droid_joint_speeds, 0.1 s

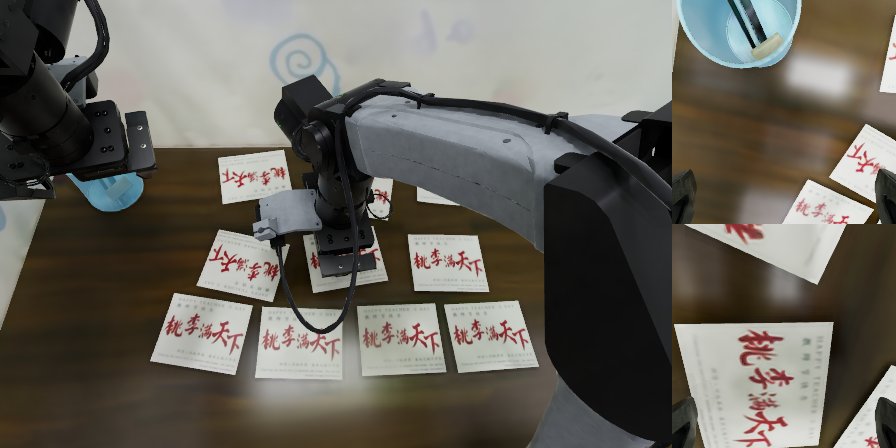R joints 28 110 78 -53 1 -67, 327 -58 40, 7 2 -100, 99 9 7, 98. L joints -6 98 89 -68 -6 -17, 362 208 161, 22 7 -97, 20 -98 -3, 98. Camera 59 -3 554, 49 -10 -87, -11 -99 5

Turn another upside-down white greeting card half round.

[-0.27, 0.30, 0.63, -0.27, 0.00, 0.18, 0.00, -0.25, 0.13, -0.08, -0.09, 0.21, 1.68, 0.00]
